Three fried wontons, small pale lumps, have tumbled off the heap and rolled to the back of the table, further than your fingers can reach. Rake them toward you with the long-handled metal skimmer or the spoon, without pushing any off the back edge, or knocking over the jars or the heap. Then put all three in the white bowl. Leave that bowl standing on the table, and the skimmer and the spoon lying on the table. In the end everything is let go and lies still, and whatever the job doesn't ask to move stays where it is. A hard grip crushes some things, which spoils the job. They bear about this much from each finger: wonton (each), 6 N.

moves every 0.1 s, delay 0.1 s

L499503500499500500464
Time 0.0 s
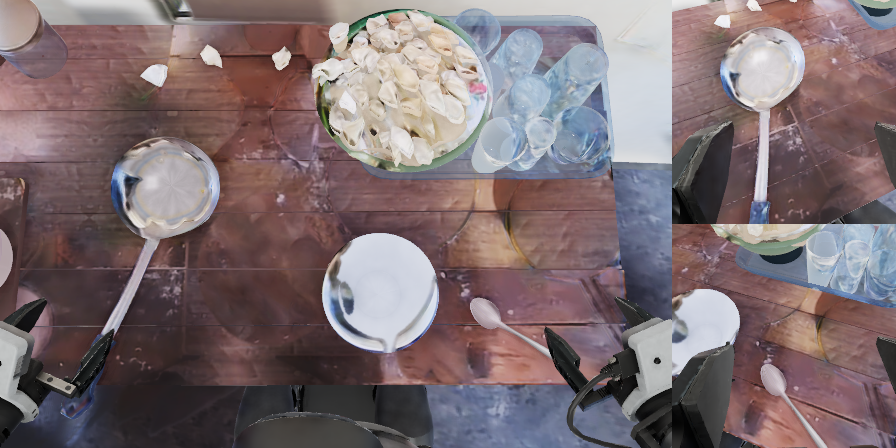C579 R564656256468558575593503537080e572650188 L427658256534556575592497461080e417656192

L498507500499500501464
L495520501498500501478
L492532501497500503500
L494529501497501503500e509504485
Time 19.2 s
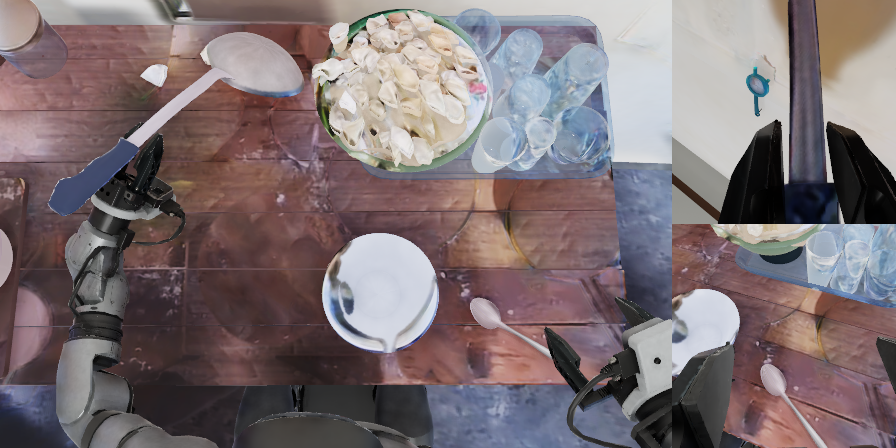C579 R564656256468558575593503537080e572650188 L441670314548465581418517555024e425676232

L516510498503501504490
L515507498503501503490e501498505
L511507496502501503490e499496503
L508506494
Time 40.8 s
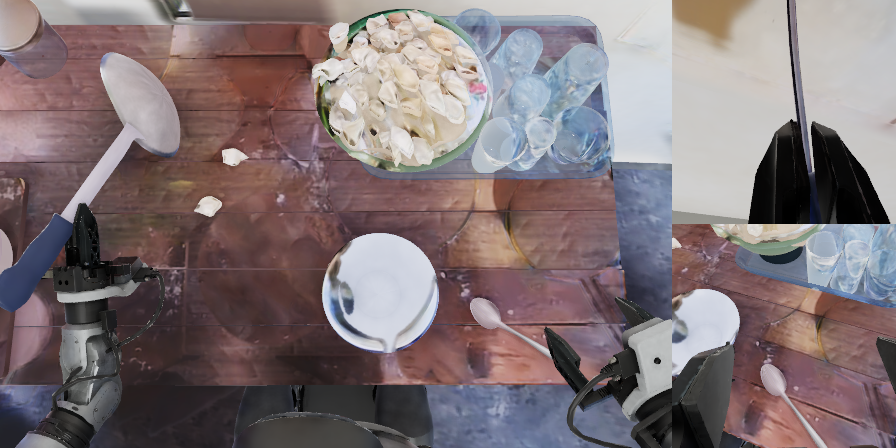C579 R564656256468558575593503537080e572650188 L420667292491479597410544502007e415661207

L493491517498496479494
L492488515499496479494e499497511
L491489512498496480494
L490485510499496480494
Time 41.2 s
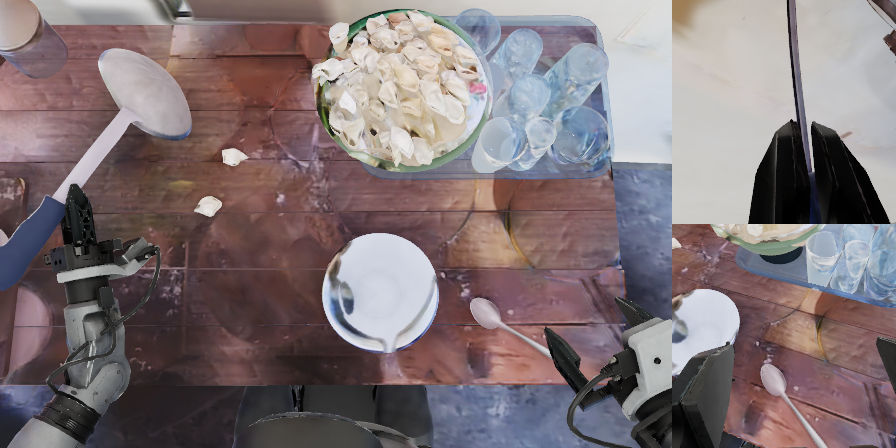C579 R564656256468558575593503537080e572650188 L417667296481487597423563493007e415661210

L488486507498496480494
L488485505498497480494
L486486502497497481494
L486485500497497481494
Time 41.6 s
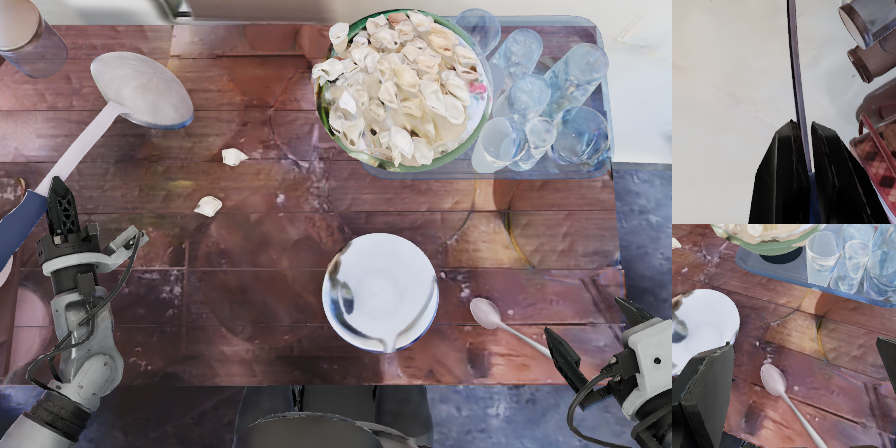C579 R564656256468558575593503537080e572650188 L411668297472503596444581481007e414659210

L486484498498497483494
L488483498499498485494
L490484498500499488494
L492486499500500492494
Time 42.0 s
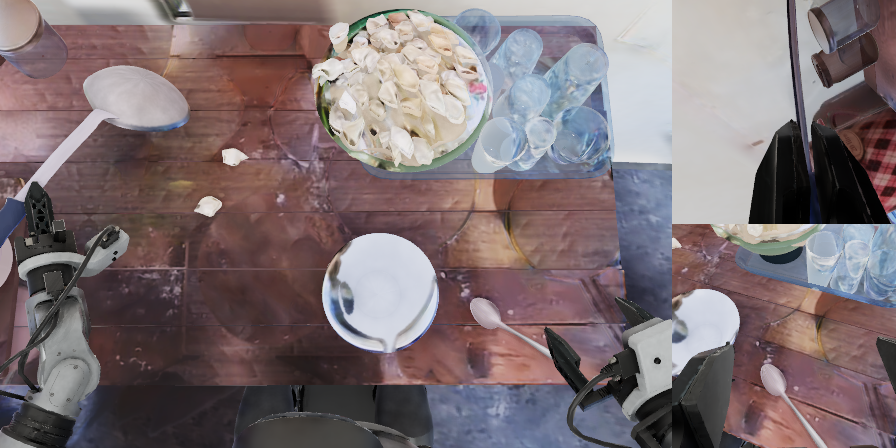C579 R564656256468558575593503537080e572650188 L406667295469515594461588473007e414657207

L492489500501500495494
L494490501501500497494
L494491501501500497494
L494491501501499497494
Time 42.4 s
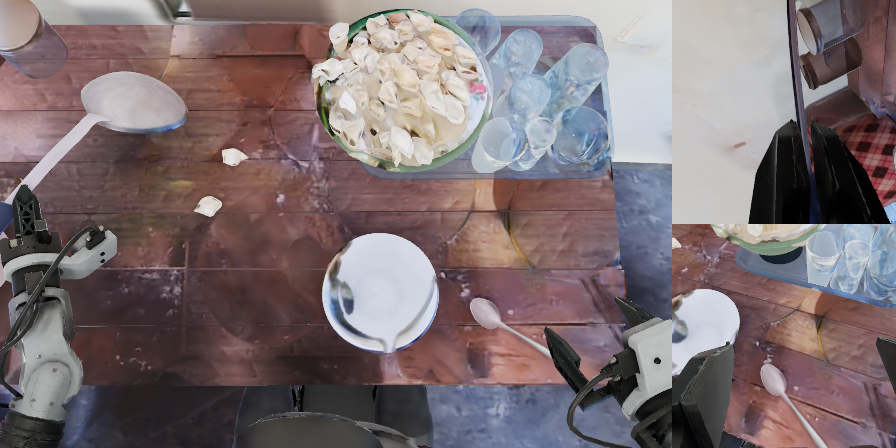C579 R564656256468558575593503537080e572650188 L403668294469522593469590469007e414656205

L494492501501500497494
L495491501
L498490502
L500489502
